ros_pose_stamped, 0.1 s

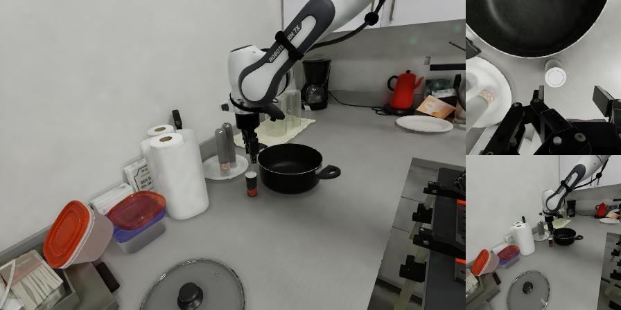R 681 39 165, 0 -3 -100, -75 66 -2, 69. Camera 250 595 549, 60 -65 -46, -77 -63 -11
pose: {position: {x: 0.6815, y: 0.0388, z: 0.1653}, orientation: {x: 0.415, y: -0.910, z: 0.012, w: 0.006}}
gripper: {position: 0.0685}

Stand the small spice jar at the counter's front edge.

pose: {position: {x: 0.6867, y: 0.0324, z: 0.1516}, orientation: {x: 0.423, y: -0.906, z: -0.001, w: 0.002}}
gripper: {position: 0.0676}
